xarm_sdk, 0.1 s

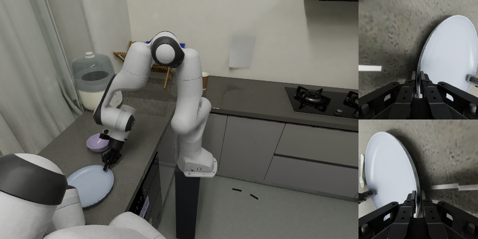R 396 -112 26, 20 64 -74, -23 -70 -67, 8. L 413 116 28, 12 -57 -81, 16 -80 58, 6. Camera -114 472 816, 18 -79 -58, -97 -22 0
right.set_servo_cartesian([395.9, -112.2, 26.0, -137.8, 0.7, -17.6])
right.set_gripper_position(76)
left.set_servo_cartesian([413.2, 115.9, 28.1, 144.3, -0.3, 11.9])
left.set_gripper_position(58)

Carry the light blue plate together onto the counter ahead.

right.set_servo_cartesian([395.0, -112.8, 26.1, -137.8, 0.7, -17.7])
right.set_gripper_position(0)
left.set_servo_cartesian([410.2, 114.8, 27.7, 144.2, -0.1, 11.6])
left.set_gripper_position(1)
